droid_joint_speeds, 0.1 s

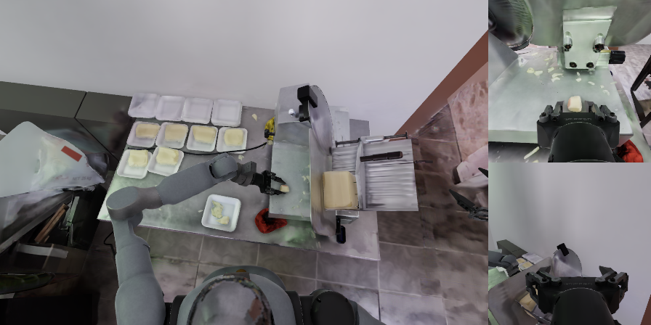R joints -154 29 152 82 64 -34 -81, 293 -577 597, 84 48 -26, 50 -87 3, 102. L joints -1 -64 58 -85 -52 21 36, 435 -196 147, -9 -82 -57, -99 10 1, 45. Camera 69 -23 1247, 41 -1 -91, -3 -100 0

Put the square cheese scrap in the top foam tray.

[0.00, 0.00, 0.00, 0.00, 0.00, 0.00, 0.00, 0.00, 0.01, 0.00, 0.01, 0.01, 0.01, -0.01, 0.00, 0.56]
